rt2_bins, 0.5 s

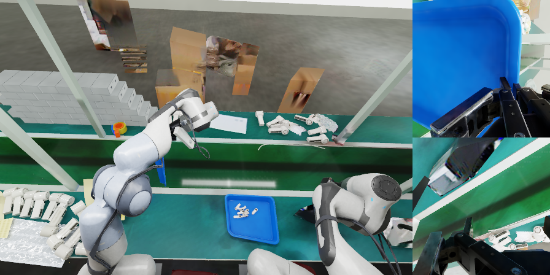R 299 -581 399, 39 -27 -88, 58 82 1, 88. L 555 242 419, -13 85 -51, -6 51 86, 7. Camera -69 10 1149, 66 -2 -75, 1 -100 3

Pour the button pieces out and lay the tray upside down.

0 128 128 128 128 128 128 0 166 159 131 148 122 108 255
